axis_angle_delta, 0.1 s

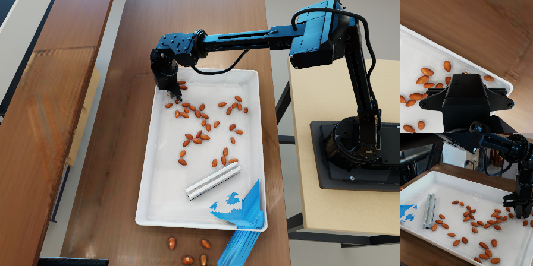R 402 -131 17, 3 -7 -100, 49 -87 8, 9. Camera 320 241 541, 2 -44 -90, -100 -4 0

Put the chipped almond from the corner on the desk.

position: 0.2 0.0 2.4; rotation: 0.00 -0.95 0.31 1.6; gripper: 0.1
